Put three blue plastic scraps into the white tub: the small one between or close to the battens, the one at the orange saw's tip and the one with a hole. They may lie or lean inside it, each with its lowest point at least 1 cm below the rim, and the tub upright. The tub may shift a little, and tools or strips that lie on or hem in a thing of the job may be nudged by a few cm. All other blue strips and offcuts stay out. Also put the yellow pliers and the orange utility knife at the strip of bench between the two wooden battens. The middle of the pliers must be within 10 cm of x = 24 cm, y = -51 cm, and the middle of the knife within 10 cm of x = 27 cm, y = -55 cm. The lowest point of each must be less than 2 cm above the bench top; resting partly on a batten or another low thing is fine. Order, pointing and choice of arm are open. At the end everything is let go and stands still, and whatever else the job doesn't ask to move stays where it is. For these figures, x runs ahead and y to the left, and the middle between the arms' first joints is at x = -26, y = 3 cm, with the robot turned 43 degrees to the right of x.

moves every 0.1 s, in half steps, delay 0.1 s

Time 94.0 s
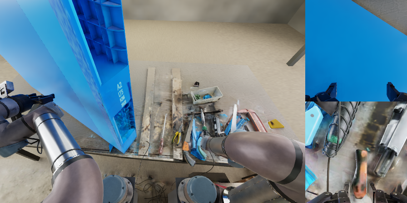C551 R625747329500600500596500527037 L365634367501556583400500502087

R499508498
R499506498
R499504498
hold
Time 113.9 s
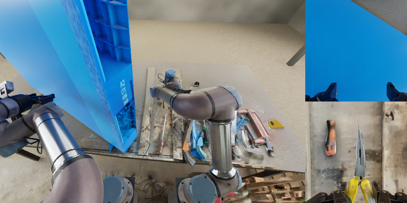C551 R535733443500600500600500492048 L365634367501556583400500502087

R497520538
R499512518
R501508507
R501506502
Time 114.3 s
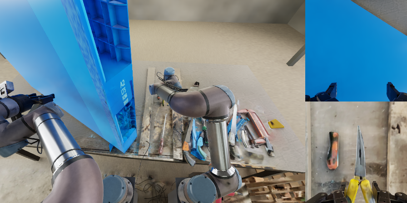C551 R535735448500600500600500493048 L365634367501556583400500502087

R502506499
R502504499
hold
hold
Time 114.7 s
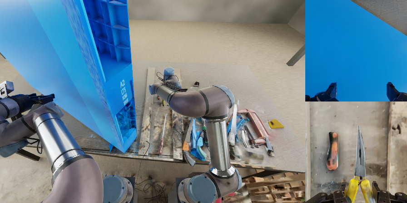C551 R535736448500600500600500493048 L365634367501556583400500502087

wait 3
R498520501
R498558501
R500578500
R499572498
R500552497
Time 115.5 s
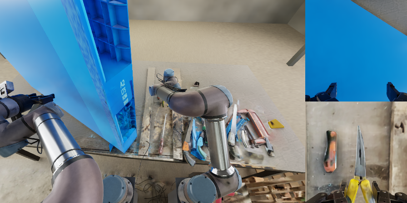C551 R535742448500600499600500493048 L365634367501556583400500502087

R499532498
R499516498
R500508500
R500504500
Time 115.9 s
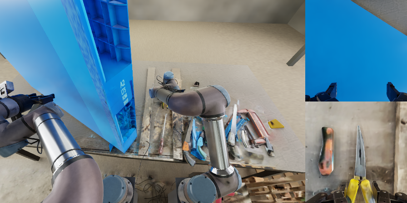C551 R535746448500600500600500493048 L365634367501556583400500502087

hold
hold
R500500500500500500514
R500498500500500500514
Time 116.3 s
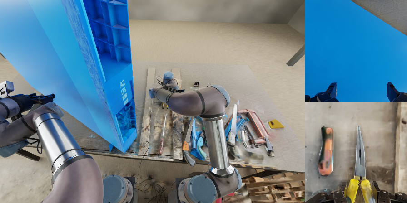C551 R535746448500600500600500493048 L365634367501556583400500502087

R500490500500500500514
R500484500500500500514
R500438500500500500511
R500394500
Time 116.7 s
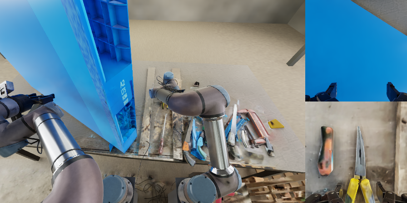C551 R535745448500600499600500493062 L365634367501556583400500502087

R498354501
R498330501
R498354501
R500386500
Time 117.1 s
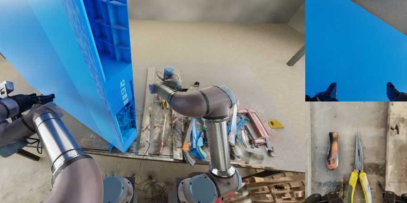C551 R535729448500600499600500493062 L365634367501556583400500502087

R500424500
R500454500
R498474501
R498484501
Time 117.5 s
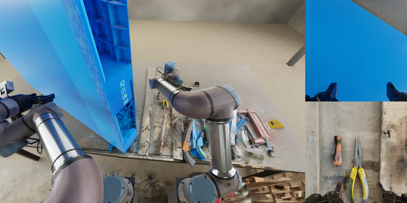C551 R535721448500600499600500493062 L365634367501556583400500502087

R498490501
R498492501
R498496501
hold
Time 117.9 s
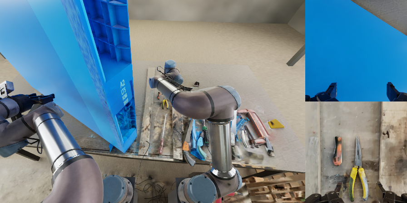C551 R535720448500600499600500493062 L365634367501556583400500502087

hold
hold
hold
hold
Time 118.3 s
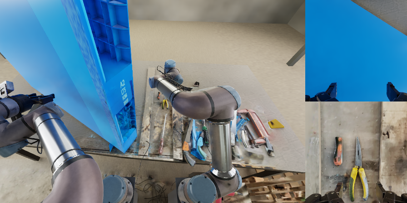C551 R535719448500600500600500493062 L365634367501556583400500502087

hold
hold
hold
hold
